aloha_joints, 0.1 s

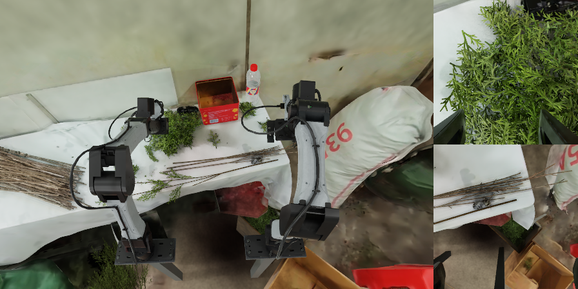R joints -10 78 94 -82 -3 -6, 281 -268 285, 41 -1 -91, -4 -100 0, 97. L joints -3 105 76 -22 1 0, 483 203 119, 62 -5 -78, -7 -100 1, 59. Camera -192 -45 938, 57 1 -82, -3 -100 -3
[-0.056, 1.839, 1.320, -0.376, 0.016, 0.007, 0.60, -0.168, 1.367, 1.645, -1.433, -0.052, -0.113, 0.99]

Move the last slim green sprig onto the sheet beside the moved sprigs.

[-0.175, 1.813, 1.340, -0.443, -0.109, -0.164, 0.65, -0.222, 1.344, 1.715, -1.477, -0.102, -0.186, 1.00]
